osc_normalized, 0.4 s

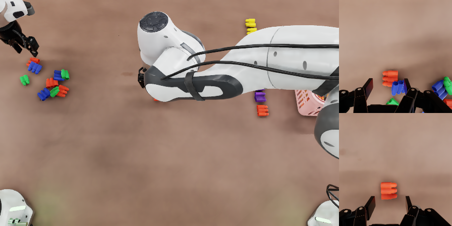R 426 45 58, 0 -1 -100, 3 -100 1, 62. L 571 560 62, -1 0 -100, -26 -97 0, 65. Camera -2 0 892, 38 1 -93, 3 -100 0

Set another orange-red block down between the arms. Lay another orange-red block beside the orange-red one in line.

[0.001, 0.000, -0.001, 0.000, 0.000, 0.000, -0.36, 0.001, 0.002, -0.001, 0.000, 0.000, 0.000, -0.43]
